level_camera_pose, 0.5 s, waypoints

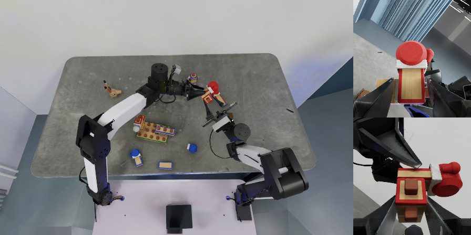R 132 659 444, -56 -28 78, 78 -48 39, 31. L 106 628 464, 99 13 -1, 7 -58 -81, 40. Camera 918, 0 88 48, 100 0 0
R533665361444472578578452539031 L526657366599513499507442419040

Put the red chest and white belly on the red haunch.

R533665361444473578579452539000 L527658365599513498506442419000
